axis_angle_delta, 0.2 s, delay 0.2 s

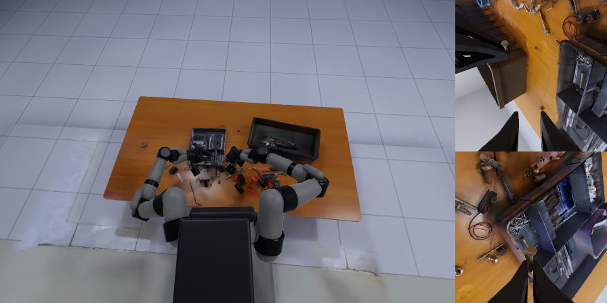R 429 -5 106, 20 61 -77, 40 66 63, 4. L 441 94 127, 20 -84 -50, 8 52 -85, 17. Camera -160 -28 1261, 48 2 -87, -1 -100 -2

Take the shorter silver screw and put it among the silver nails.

right position: 1.7 -0.1 0.5; rotation: 0.58 -0.49 0.66 7.5; gripper: 0.0
left position: 0.1 -2.5 0.2; rotation: -0.94 0.18 -0.28 1.1; gripper: 2.0
